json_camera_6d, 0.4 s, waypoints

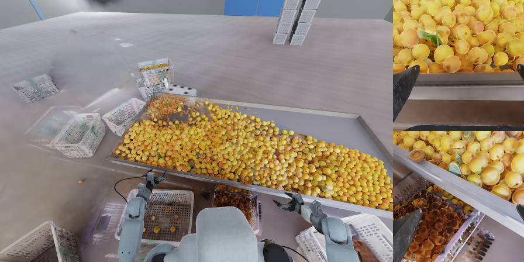R 514 407 958, -37 -10 92, 90 -31 32, 101. L -270 282 1112, 22 -48 85, 98 13 -17, 101. Camera 1504, -2 -70 -72
{"right": {"position": [0.514, 0.407, 0.958], "rotation": [-0.251, -0.947, -0.202, 0.896, -0.306, 0.322], "gripper": 0.101}, "left": {"position": [-0.270, 0.282, 1.112], "rotation": [0.033, -0.869, -0.494, 0.976, 0.135, -0.172], "gripper": 0.101}}

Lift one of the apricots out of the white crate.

{"right": {"position": [0.514, 0.407, 0.958], "rotation": [-0.251, -0.947, -0.202, 0.896, -0.306, 0.322], "gripper": 0.101}, "left": {"position": [-0.261, 0.316, 1.119], "rotation": [-0.017, -0.909, -0.416, 0.985, 0.058, -0.165], "gripper": 0.092}}
